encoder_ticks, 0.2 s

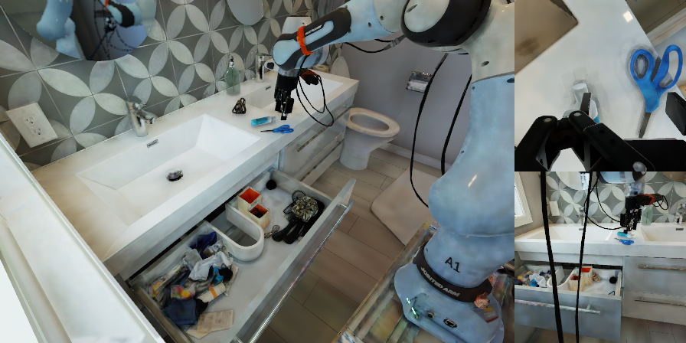R joints -34 33 23 -91 -10 126 -72, 689 -170 56, 9 5 -99, -89 45 -6, 69. Camera 55 500 520, 58 -50 -64, -65 -76 0
1662,2419,2308,1007,1938,3483,1229,69

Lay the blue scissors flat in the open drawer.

1639,2375,2315,957,1970,3448,1232,72
